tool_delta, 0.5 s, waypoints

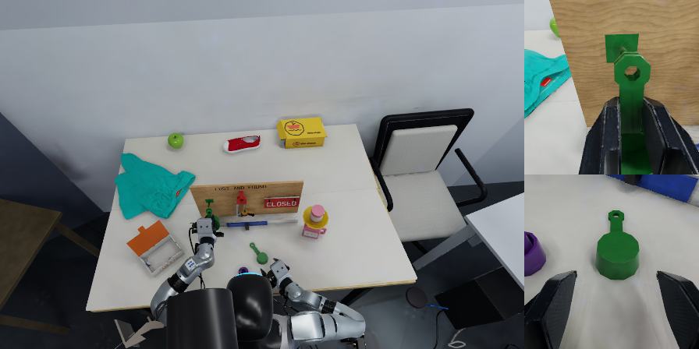R 19 1140 325, -55 42 72, 80 1 60, 60. L -200 1004 465, -4 25 97, 100 0 4, 15. Camera 1177, -1 84 55, 100 1 0

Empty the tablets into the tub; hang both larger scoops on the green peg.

R500500500500500500501 L508498502502503499485
